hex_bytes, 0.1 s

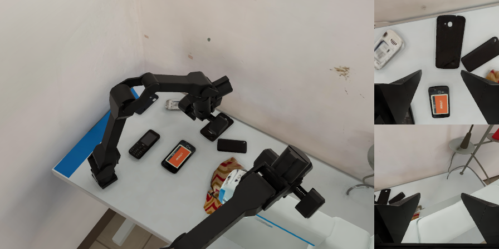R 291 848 419, 60 67 45, 61 -2 -79, 86. L 62 1072 748, 8 99 8, 74 0 -67, 81. Camera 1133, 0 82 57, 100 0 0

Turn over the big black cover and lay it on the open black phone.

80080080080080080000A85C83F8077FC80680C0EE
